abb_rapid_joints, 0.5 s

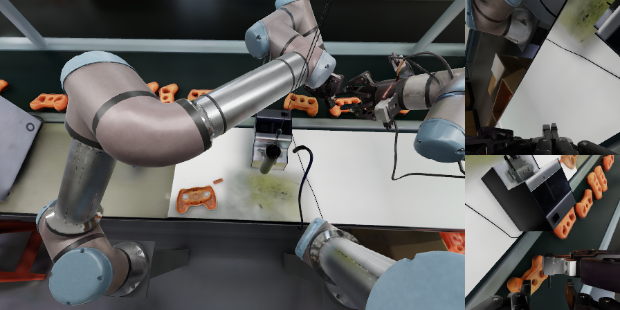R joints 56 -103 128 -124 -49 15, 498 -313 238, 47 48 -74, 53 52 67, 44. L joints 42 -44 54 -102 -138 -3, 491 -280 225, -53 -53 -67, 47 48 -74, 2. Camera 78 -3 757, 40 3 -92, 4 -100 -2
T_ROB_R: MoveAbsJ [56.3,-102.8,127.9,-124.1,-48.5,15.0], vmax, fine, tool0;
T_ROB_R: g_MoveTo 44.3;
T_ROB_L: MoveAbsJ [42.4,-44.4,54.4,-102.1,-137.9,-2.8], vmax, fine, tool0;
T_ROB_L: g_MoveTo 2.5;

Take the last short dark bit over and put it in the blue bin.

T_ROB_R: MoveAbsJ [55.4,-103.7,127.5,-122.1,-48.4,13.9], vmax, fine, tool0;
T_ROB_R: g_MoveTo 43.9;
T_ROB_L: MoveAbsJ [42.8,-44.3,53.4,-100.7,-137.9,-2.2], vmax, fine, tool0;
T_ROB_L: g_MoveTo 0.2;
